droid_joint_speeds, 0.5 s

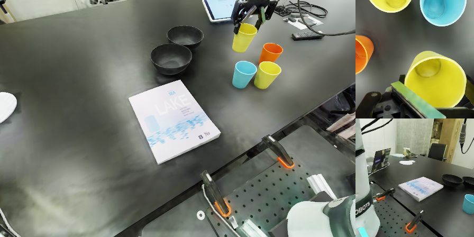R joints -19 26 -6 -110 5 138 -14, 575 -258 160, 3 1 -100, 24 97 2, 78. Camera 139 273 483, 50 -30 -81, -47 -88 3

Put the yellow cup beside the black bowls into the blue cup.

[0.03, -0.27, -0.01, -0.35, -0.05, 0.08, 0.13, 0.57]
